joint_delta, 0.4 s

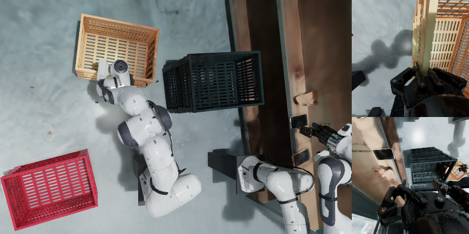R joints -5 -70 -6 -160 -1 110 -12, 286 -344 910, 35 3 -94, -4 100 2, 88. L joints 24 68 -4 -94 14 161 103, 568 494 288, -1 0 -100, 99 -11 -1, 15. Camera 366 614 1901, -3 -30 -95, -1 -95 30

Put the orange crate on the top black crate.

L505482496485500502502485
